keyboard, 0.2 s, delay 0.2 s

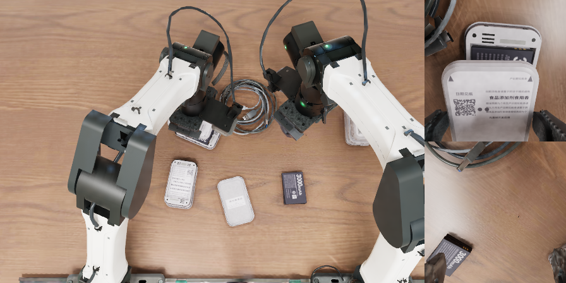R 172 781 314, 0 100 -2, 76 1 65, 79. L -55 839 340, -1 100 -2, -36 -2 -93, 60. Camera 890, -2 95 33, 100 2 0

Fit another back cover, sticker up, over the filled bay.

R> x1 L> x6
